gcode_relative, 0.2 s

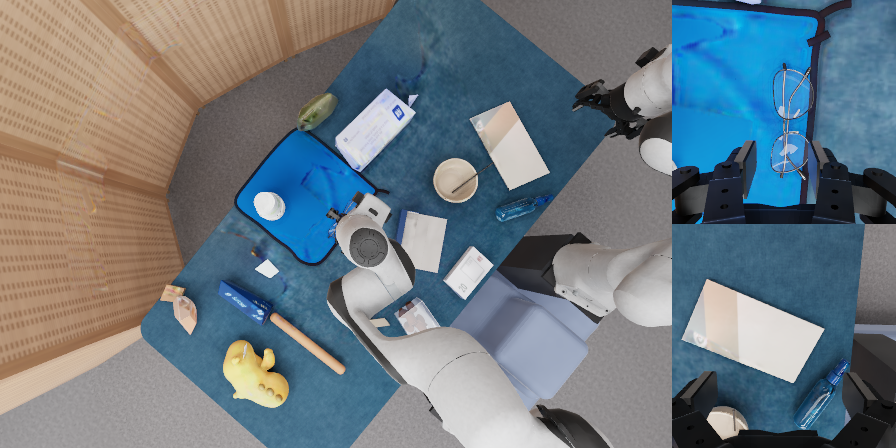R 317 -429 287, 0 0 -100, -100 -2 0, 85. L 582 92 134, 19 -10 -98, -98 -13 -17, 35. Camera 569 161 1167, 3 -4 -100, -76 -65 0

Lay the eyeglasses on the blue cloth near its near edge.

T1 G91 G1 X0.0 Y0.0 Z0.0 A0.0 B0.0 C0.0 S85.0
T2 G91 G1 X-0.3 Y-0.2 Z0.0 A0.0 B0.0 C0.0 S35.7
